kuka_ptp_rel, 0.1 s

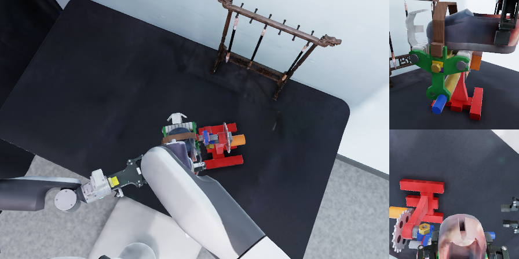R joints 123 21 -117 -97 -6 -58 56, 380 -41 260, 9 -2 -100, -65 76 -7, 61. L joints -13 60 72 -119 -38 -13 26, 345 73 122, 78 -58 -23, -59 -81 2, 37. Camera 321 -96 1029, 21 11 -97, 48 -88 0

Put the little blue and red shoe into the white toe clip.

R: PTP_REL {A1 -0.30, A2 -0.37, A3 0.09, A4 0.78, A5 -0.14, A6 -0.31, A7 -0.09}
R: GRIP(19.8)
L: GRIP(38.0)
